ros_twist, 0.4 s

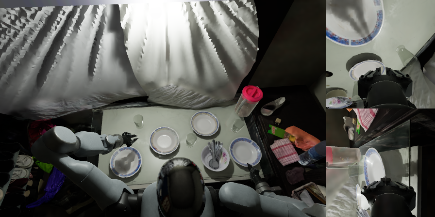R 265 -518 29, 84 0 -54, -54 0 -84, 3. L 434 213 156, 45 -46 -76, 87 42 25, 16. Camera -107 46 1352, 54 -1 -84, -4 -100 -1

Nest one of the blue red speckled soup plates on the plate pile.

right_twist: {linear: {x: 0.004, y: -0.022, z: 0.091}, angular: {x: 0.01, y: -0.06, z: 0.02}}
right_gripper: {position: 0.000}
left_twist: {linear: {x: -0.057, y: 0.263, z: -0.011}, angular: {x: -0.76, y: 0.99, z: 0.77}}
left_gripper: {position: 0.034}
